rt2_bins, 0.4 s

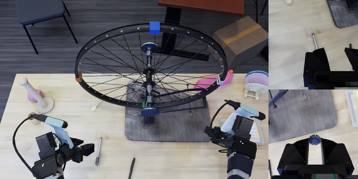R 310 -312 167, 49 13 -86, -26 -92 -29, 28. L 254 233 192, 56 -41 -72, -31 -91 28, 54. Camera 7 1 1117, 48 3 -88, 2 -100 -3

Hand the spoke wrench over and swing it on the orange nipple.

0 123 172 137 132 99 144 191 131 85 142 84 160 138 110
